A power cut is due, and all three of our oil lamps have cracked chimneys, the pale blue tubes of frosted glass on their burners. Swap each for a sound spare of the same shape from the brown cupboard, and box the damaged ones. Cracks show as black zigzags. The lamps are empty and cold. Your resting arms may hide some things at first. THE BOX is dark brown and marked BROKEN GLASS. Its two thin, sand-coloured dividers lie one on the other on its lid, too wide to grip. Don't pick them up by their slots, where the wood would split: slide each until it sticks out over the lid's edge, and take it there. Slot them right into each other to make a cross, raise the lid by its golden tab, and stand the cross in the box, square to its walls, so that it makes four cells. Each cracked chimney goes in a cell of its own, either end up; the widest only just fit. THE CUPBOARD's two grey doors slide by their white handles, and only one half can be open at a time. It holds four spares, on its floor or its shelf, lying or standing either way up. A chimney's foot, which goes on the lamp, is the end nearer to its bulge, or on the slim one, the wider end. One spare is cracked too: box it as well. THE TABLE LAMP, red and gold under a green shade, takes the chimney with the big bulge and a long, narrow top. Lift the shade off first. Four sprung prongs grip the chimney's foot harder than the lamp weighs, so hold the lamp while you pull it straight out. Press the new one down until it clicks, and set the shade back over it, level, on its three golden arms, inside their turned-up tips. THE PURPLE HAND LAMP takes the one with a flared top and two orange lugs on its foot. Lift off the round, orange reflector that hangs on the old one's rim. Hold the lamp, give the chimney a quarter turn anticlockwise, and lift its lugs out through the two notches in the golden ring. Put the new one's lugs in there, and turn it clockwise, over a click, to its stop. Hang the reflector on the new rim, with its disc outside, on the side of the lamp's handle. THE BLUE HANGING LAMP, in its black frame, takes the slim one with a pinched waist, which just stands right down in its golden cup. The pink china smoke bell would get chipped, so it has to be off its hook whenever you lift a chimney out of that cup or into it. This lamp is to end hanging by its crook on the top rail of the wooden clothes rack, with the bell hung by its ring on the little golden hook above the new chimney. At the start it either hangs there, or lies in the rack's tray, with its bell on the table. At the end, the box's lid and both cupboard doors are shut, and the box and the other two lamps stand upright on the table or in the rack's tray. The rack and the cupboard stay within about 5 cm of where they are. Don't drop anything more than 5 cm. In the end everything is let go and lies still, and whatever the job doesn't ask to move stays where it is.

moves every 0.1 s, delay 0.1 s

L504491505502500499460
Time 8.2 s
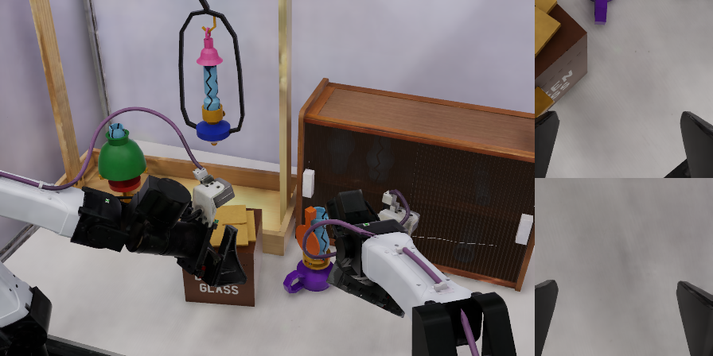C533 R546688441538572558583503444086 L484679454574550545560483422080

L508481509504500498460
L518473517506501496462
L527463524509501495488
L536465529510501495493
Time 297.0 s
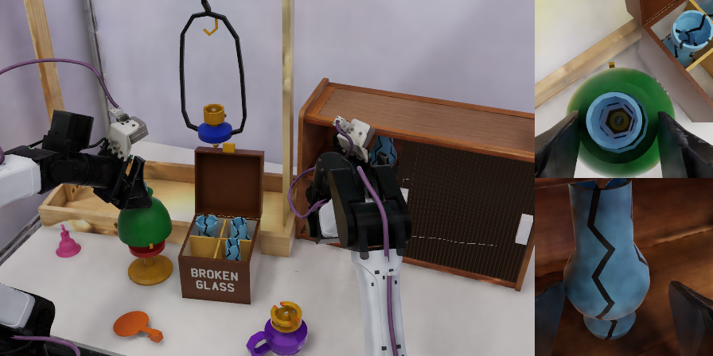C533 R560667521570479569570501429075 L440671496562551560569500428051

R499498504 L498502502
R499498503 L498502502500499501532
R499498503 L498502501500499501532
R499498503 L498502501500499501526
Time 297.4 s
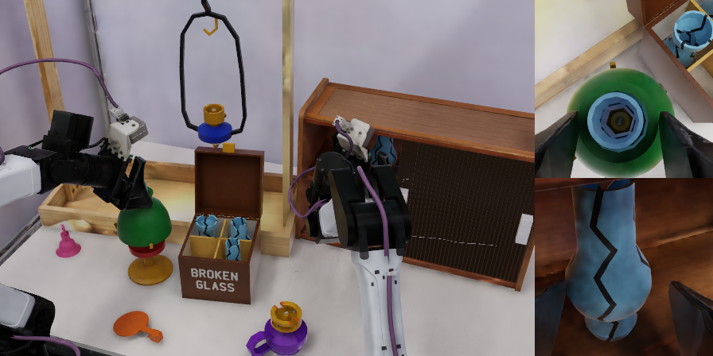C533 R560667521569479569571500429075 L440670496561551560570501428080

R499499503 L498503500
R499499502 L499503499
L499503499
L500502499
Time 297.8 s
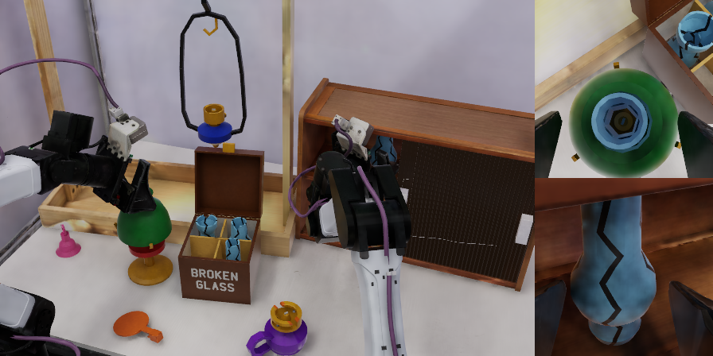C533 R559667522568478570572500430075 L439671497560551561570502429082

R500501500500500500470
R500501500500500500470
R500501499500500500478
R500501499500500500487
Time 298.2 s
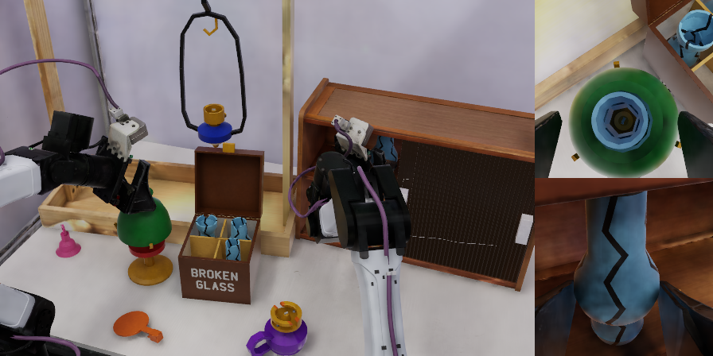C533 R559667522568478570572500430059 L439671497560551561570501429082

R500501499500500500486
R500501499500500500486
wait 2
L496494495
L491488491
R499497499 L486479486
R499494498 L484470483
R499494498 L488471487
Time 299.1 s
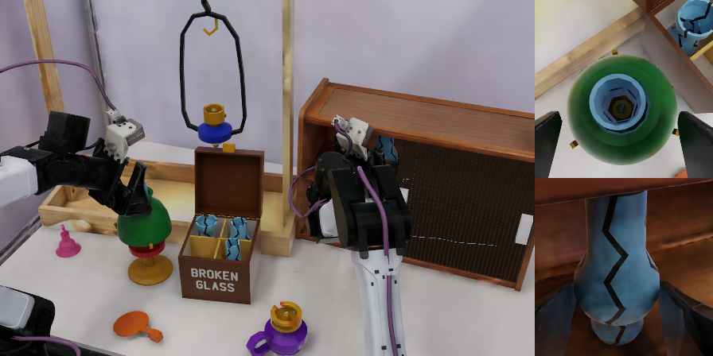C533 R559667522568477570572500430059 L435667494559552561571502430082

R498492497 L491474486
R498490497 L492481486499503500500
R498488496 L492482486
R498487496 L493480489
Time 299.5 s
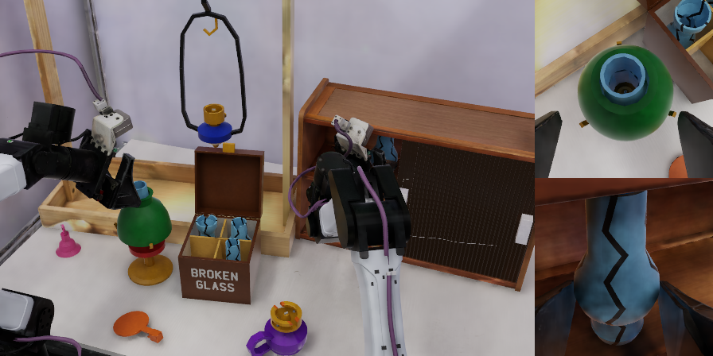C533 R559667522568477570572500430059 L432663491559553561571502430082

R498488496 L495481489
R498488496 L496483490
R498488496 L496484491
R498488496 L496484492
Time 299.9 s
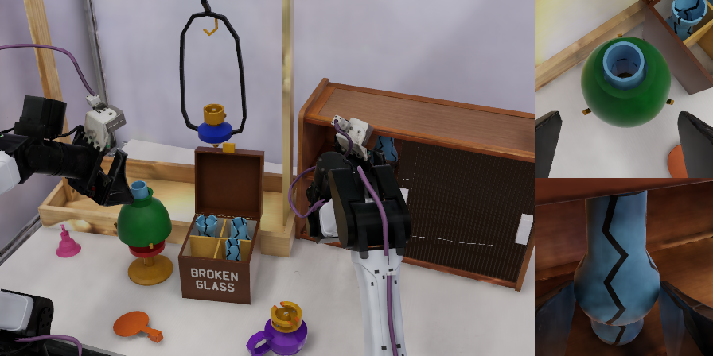C533 R559667522568478570572500430059 L431661489559554560571502429082

R498488496 L496483492
R498488496 L497483492
R500488496 L499485494501502498500
R501489497 L500487495
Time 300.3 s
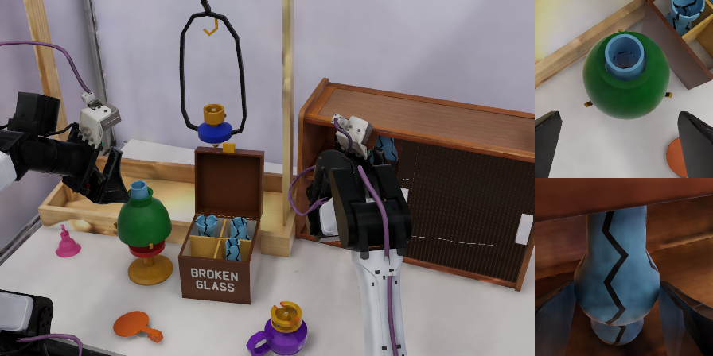C533 R559665522568478570571498430059 L429659488559554560571502429082

R501493498 L501489497
L501490497
R500502500 L501489498
R500502500 L501489498502501498500
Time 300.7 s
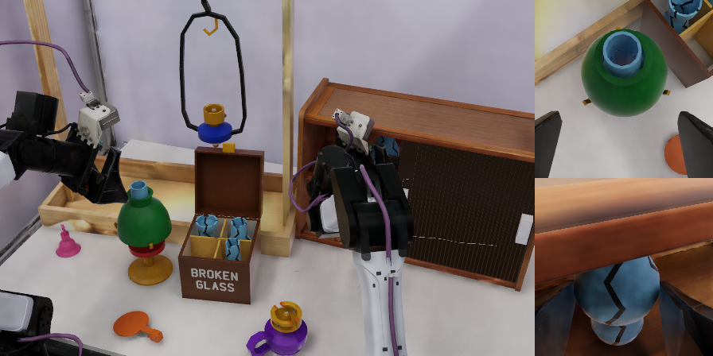C533 R560663521568478569571499430059 L429658487560554560570501429082

R500502500 L501490499
L501494499
L501498499
hold
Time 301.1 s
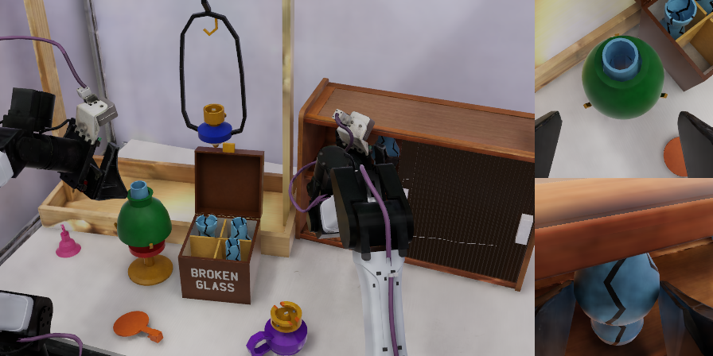C533 R560663521568478569571499430059 L430656487561552560570501428082

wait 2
R498501497
R496501494
R495500490
R493497487
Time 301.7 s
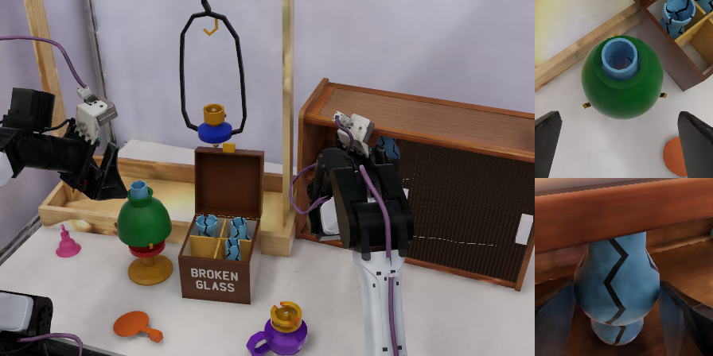C533 R560666520569479570571498429059 L430656487561552560570501428082

R491492486
R490488485503500501490
R490488485503500501490
R490490484
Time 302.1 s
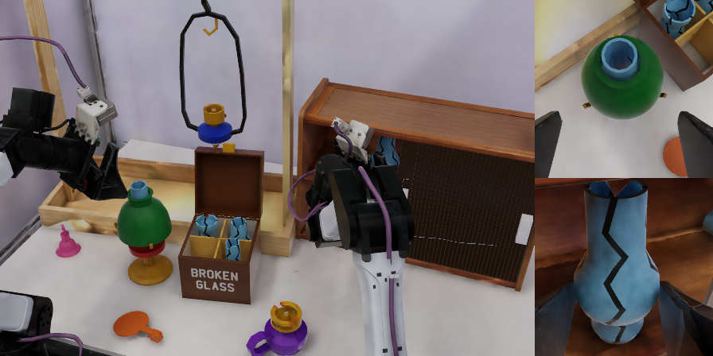C533 R558666515569479569570498429059 L430656487561552560570501428082

R490491484
R490491485
R490491485
R490490485
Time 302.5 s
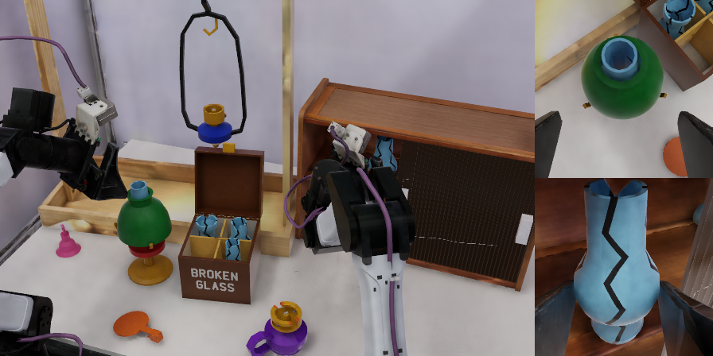C533 R557666511569479569570498429059 L430656487561552560570501428082

R491491485
R491491485
R491491485
R490492485
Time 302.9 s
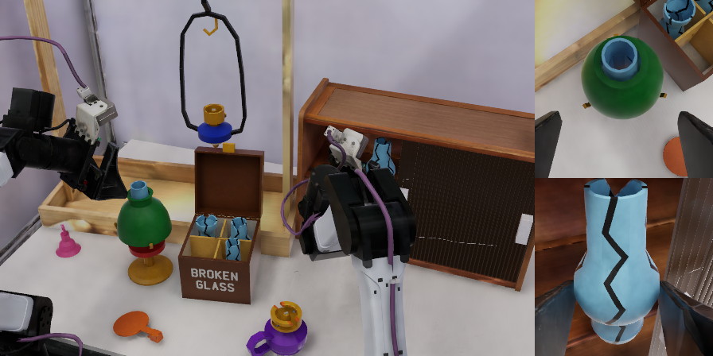C533 R555665507569479569570498429059 L430656487561552560570501428082

R490493485
R490493485
R491493484
R491493484
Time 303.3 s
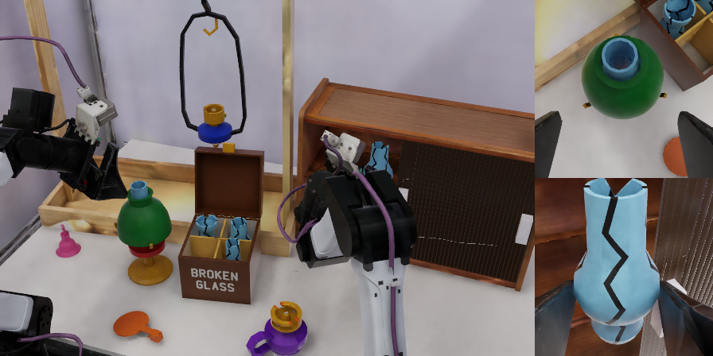C533 R553665502569479569570498429059 L430656487561552560570501428082

R491493485
R491494486
R493495491
R494496495
